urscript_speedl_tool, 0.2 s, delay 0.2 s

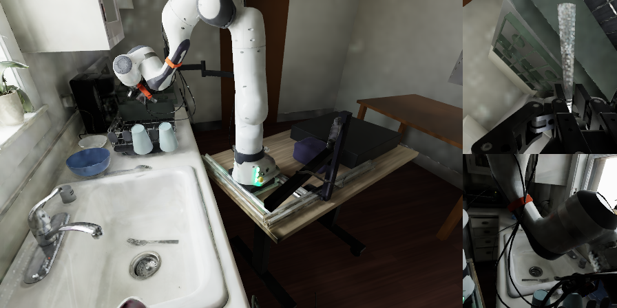R -467 342 1211, -19 51 84, -56 65 -52, 18. Camera 605, 0 51 86, 100 0 0

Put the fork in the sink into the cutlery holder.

speedl(in_tool([-0.024, -0.039, 0.098, 0.16, -0.05, 0.21]), a=5)
rq_move(255)
